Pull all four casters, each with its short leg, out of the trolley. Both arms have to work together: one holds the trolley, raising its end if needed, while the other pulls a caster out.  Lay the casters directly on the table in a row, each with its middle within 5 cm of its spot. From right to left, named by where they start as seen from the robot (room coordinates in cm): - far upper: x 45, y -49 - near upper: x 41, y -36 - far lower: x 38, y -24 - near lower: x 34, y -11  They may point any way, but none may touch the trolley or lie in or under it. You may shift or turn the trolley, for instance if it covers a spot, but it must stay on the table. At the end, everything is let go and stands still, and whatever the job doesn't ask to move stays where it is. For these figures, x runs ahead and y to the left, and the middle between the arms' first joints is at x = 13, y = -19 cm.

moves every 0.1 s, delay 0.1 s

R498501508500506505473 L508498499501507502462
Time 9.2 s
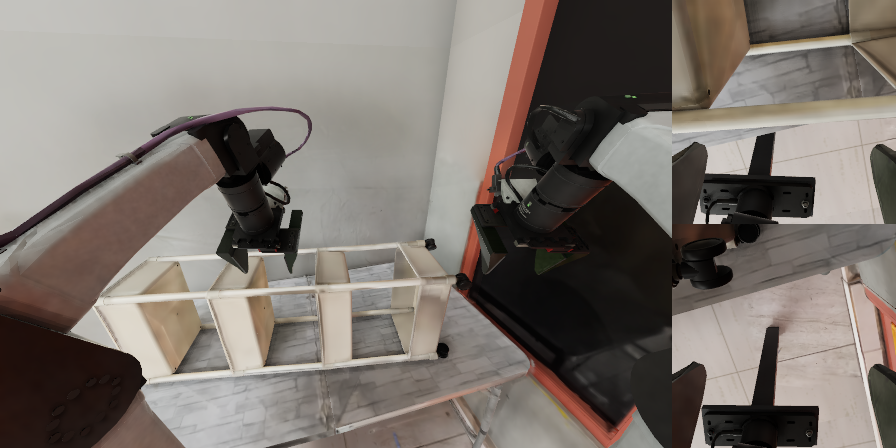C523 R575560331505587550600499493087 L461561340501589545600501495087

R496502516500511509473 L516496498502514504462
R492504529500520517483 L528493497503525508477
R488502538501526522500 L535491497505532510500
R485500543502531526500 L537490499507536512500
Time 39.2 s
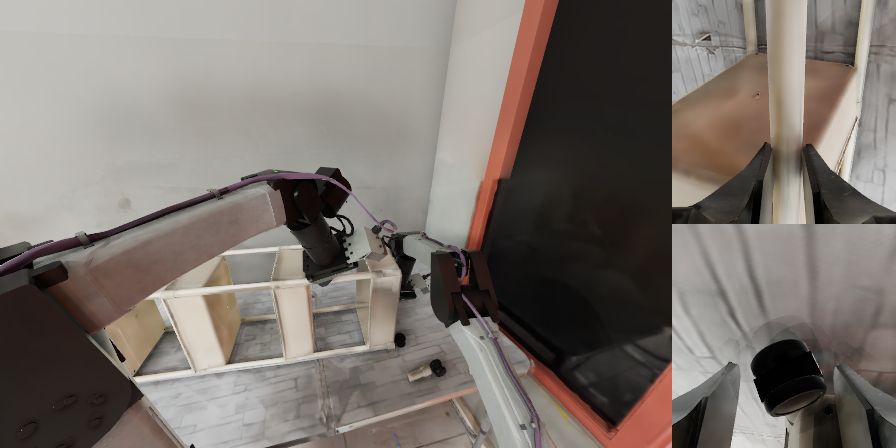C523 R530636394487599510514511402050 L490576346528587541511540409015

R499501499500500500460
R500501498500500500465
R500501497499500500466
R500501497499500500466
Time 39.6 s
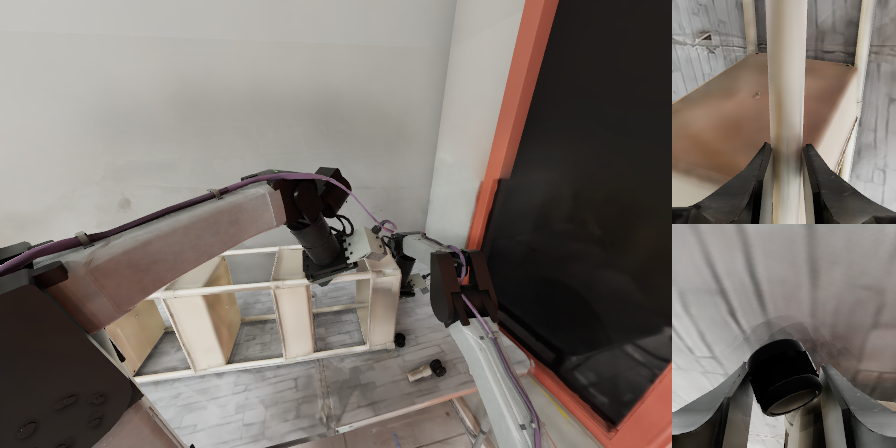C523 R530636394487599510514511402035 L490576347528587541511540409015

R506499498500500501490
R511498499
R521496501502500501490
R530494504503500501490
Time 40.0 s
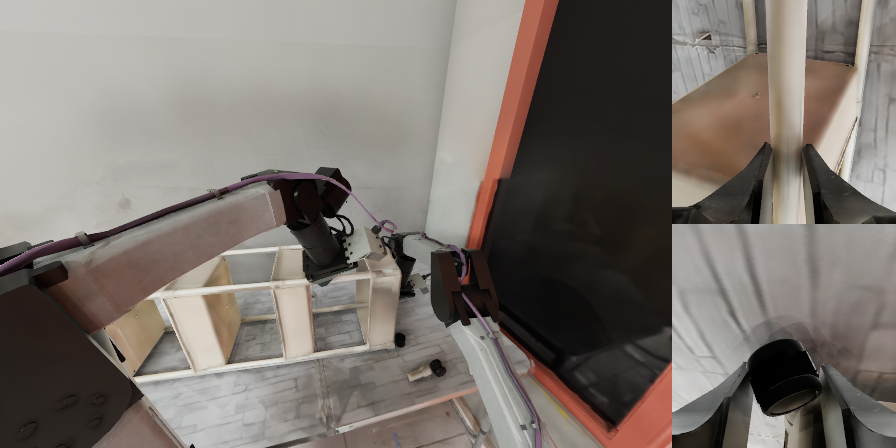C523 R530636394487599510514512402035 L490576347528587541511540409015

R540491505505500500490
R552486508506501499490
R562479510507502497490
R572473512508503495490
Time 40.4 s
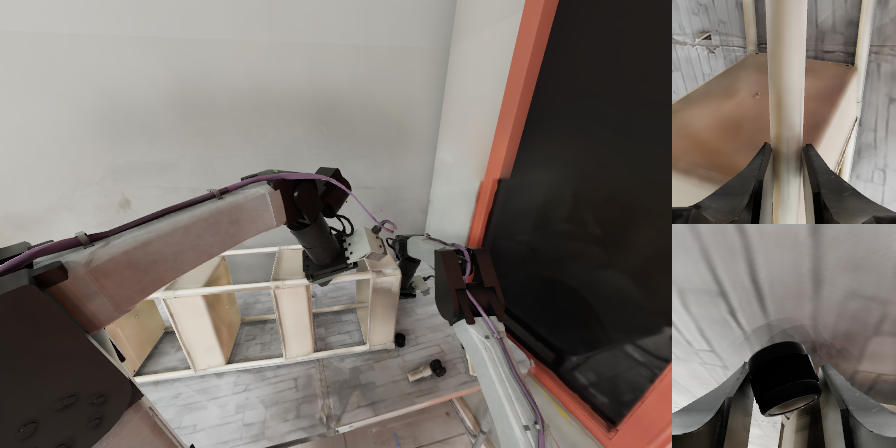C523 R531636394478597511517515403034 L490576347528587541511540409015

R573469513508505493490
R561466511508504493490
R533465507507500494490
R513466505507497496490
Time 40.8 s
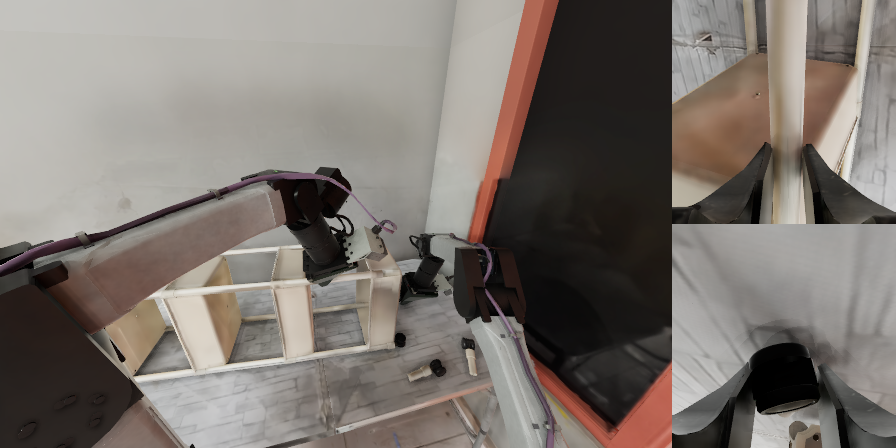C523 R550636396483597515510517402031 L490576347528587541511540409015

R505466504506496497490
R505467503506497497490
R505467503506497497490
R505468503506498498490
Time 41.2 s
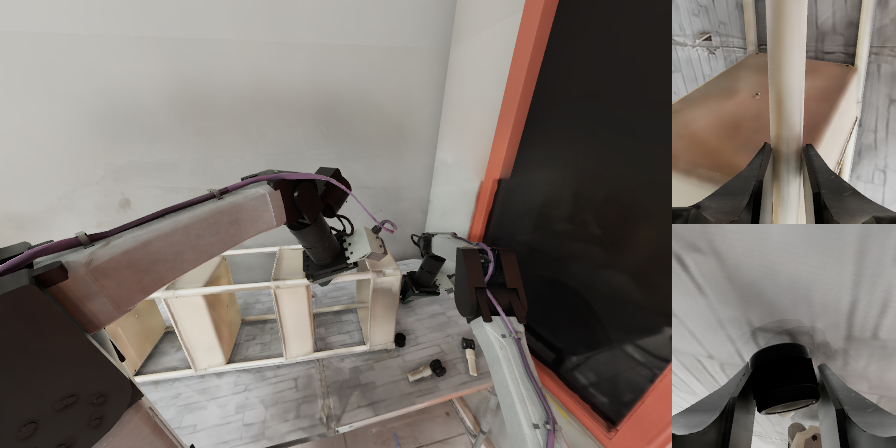C523 R550635396484597515511517402031 L490576347528587541511540409015

R505470504505498498490
R504475504505499499490
R504486502
R503499498
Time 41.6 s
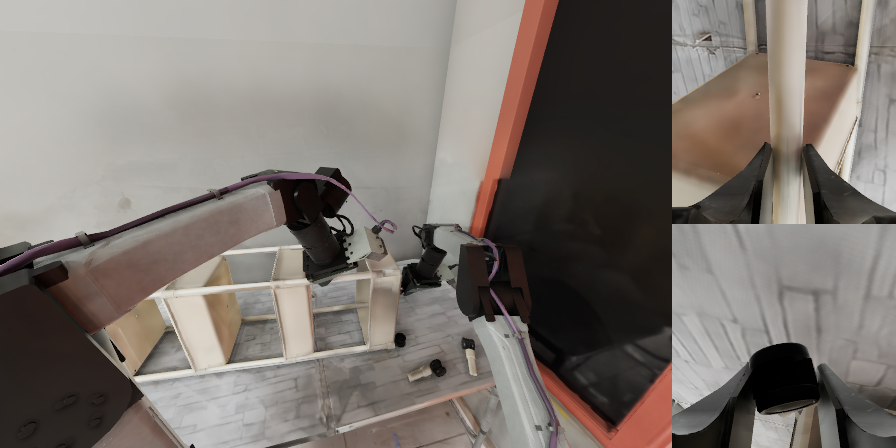C523 R551627398485597521514523404031 L490576347528587541511540409015

R502508497
R501511496497501500490
R501511497
R500511497
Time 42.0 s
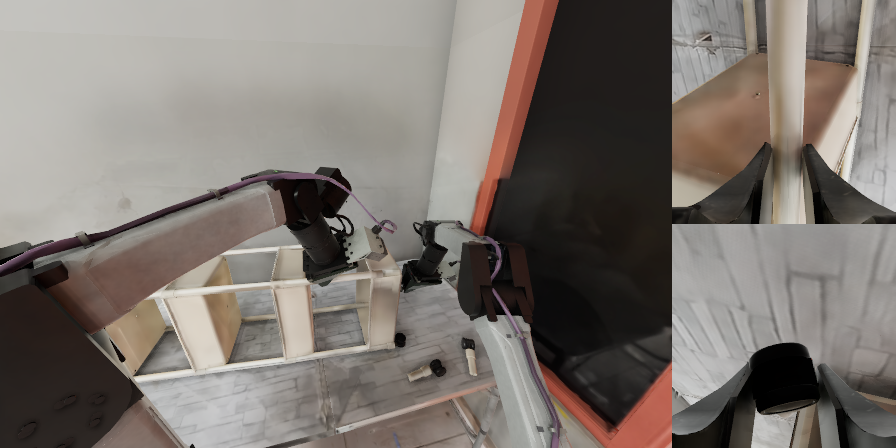C523 R551625398485597522514524404031 L490576347528587541511540409015

R500508499
R500506501
R500504502
R500504502
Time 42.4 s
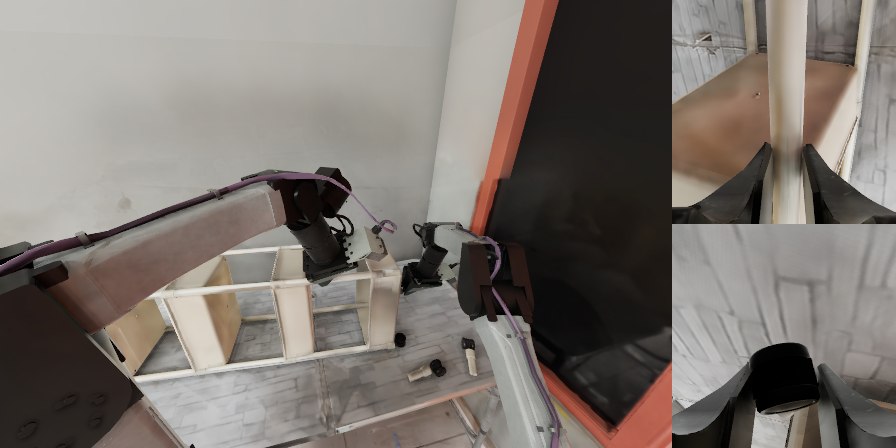C523 R551626397485597520514522404031 L490576347528587541511540409015

R500504502
R506501488500498500490
R512498473501496500490
R521488450503493500490
R529466444510491500490
R530453443517490500490
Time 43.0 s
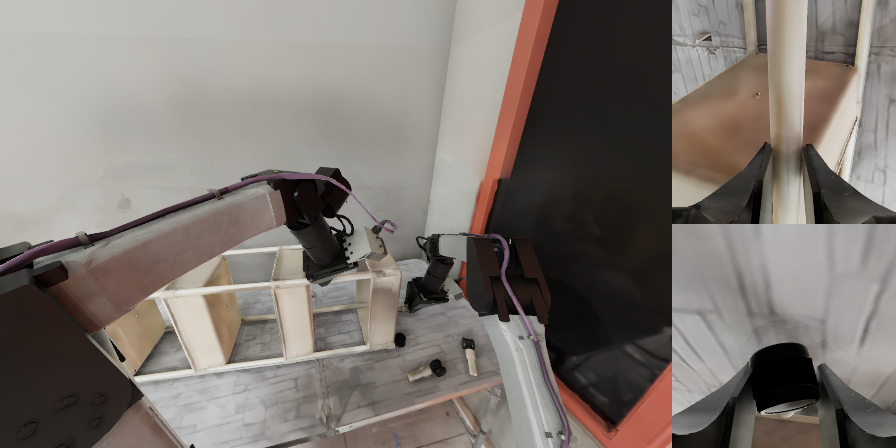C523 R554633381485598509517512402031 L490576347528587541511540409015

R525453443519488501490
R509463440518487501490
R496472438516487502490
R475479441515490502490
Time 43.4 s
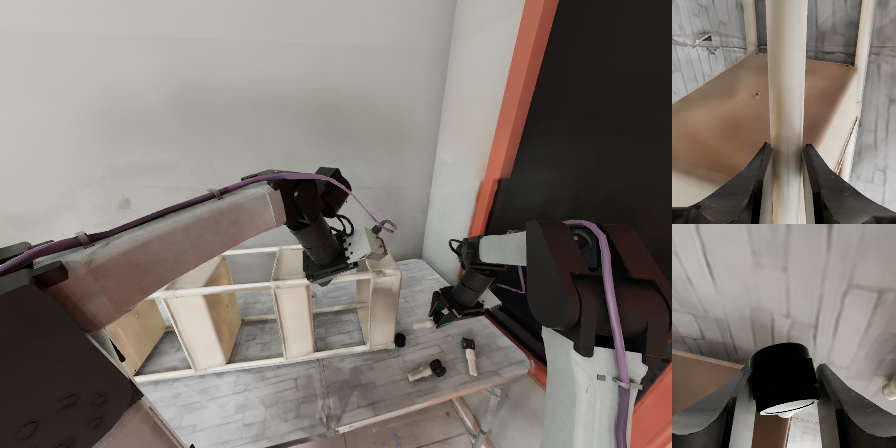C523 R561622353485597518525522406031 L490576347528587541511540409015

R460481447516493503490
R443489460515499502490
R430496469513504502490
R427510482510511502490
